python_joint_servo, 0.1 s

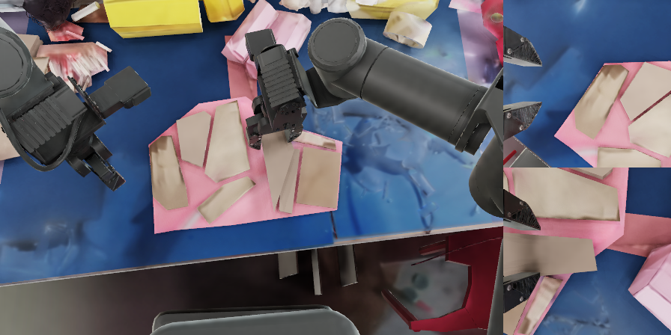R joints -85 -24 98 -74 -158 49 -67, 458 -58 45, 1 0 -100, 25 -97 0, 56. L joints -102 53 -99 -105 128 86 35, 367 241 126, 0 0 -100, -74 -67 0, 48. Camera 149 1 854, 29 -1 -96, 0 -100 1
right.servo_j([-1.490, -0.412, 1.709, -1.290, -2.755, 0.863, -1.177])
right.gripper.move(0.056)
left.servo_j([-1.788, 0.928, -1.733, -1.825, 2.234, 1.507, 0.603])
left.gripper.move(0.048)

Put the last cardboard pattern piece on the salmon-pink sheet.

right.servo_j([-1.472, -0.382, 1.691, -1.256, -2.754, 0.877, -1.188])
right.gripper.move(0.045)
left.servo_j([-1.782, 0.952, -1.720, -1.836, 2.186, 1.520, 0.562])
left.gripper.move(0.049)
